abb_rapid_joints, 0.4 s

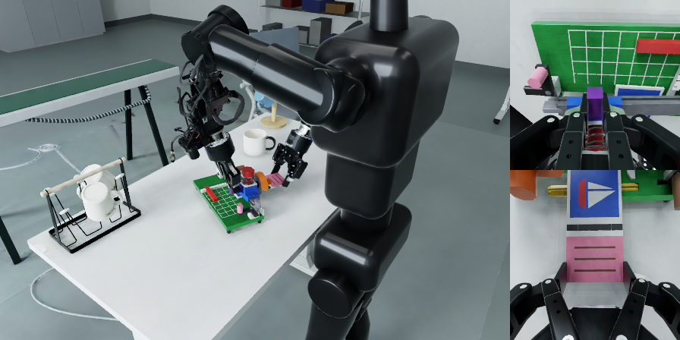R joints 65 -29 -19 97 78 -19 12, 298 -95 34, 22 43 -87, 88 -47 -1, 70. L joints -104 5 54 -71 -72 -5 42, 327 95 96, -17 -20 -96, 89 -45 -7, 16. Camera -257 801 704, 50 -69 -52, -81 -59 0
T_ROB_R: MoveAbsJ [64.9,-28.7,-19.3,97.4,77.8,-18.6,12.5], vmax, fine, tool0;
T_ROB_R: g_MoveTo 69.8;
T_ROB_L: MoveAbsJ [-103.6,4.8,54.2,-71.0,-71.5,-4.7,42.4], vmax, fine, tool0;
T_ROB_L: g_MoveTo 16.1;

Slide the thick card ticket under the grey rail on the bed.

T_ROB_R: MoveAbsJ [65.3,-26.7,-18.5,95.8,78.8,-19.6,12.7], vmax, fine, tool0;
T_ROB_R: g_MoveTo 28.9;
T_ROB_L: g_MoveTo 0.0;
